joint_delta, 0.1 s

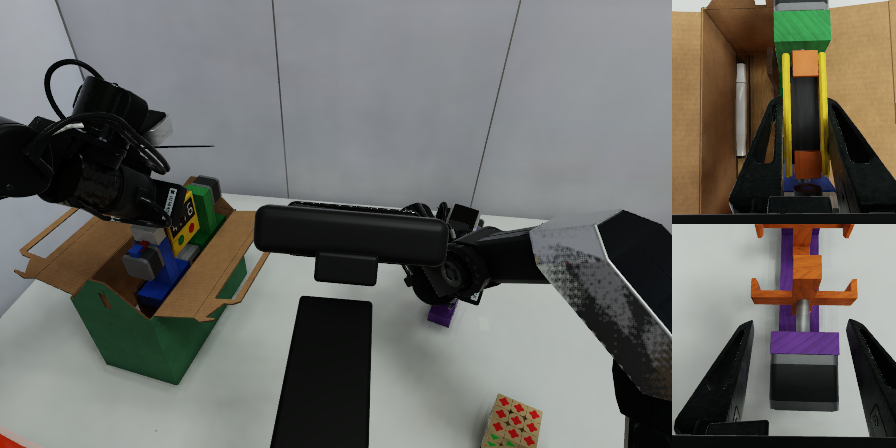R joints 42 109 -69 16 -42 47, 366 -150 83, 73 -23 -64, -31 -95 -1, 56. L joints -21 79 -82 46 9 -7, 292 248 229, 68 -8 -72, -15 -99 -3, 24. Camera -154 -37 593, 77 10 -63, 13 -99 0

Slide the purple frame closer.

R492508509506488500460 L494473596396506500476
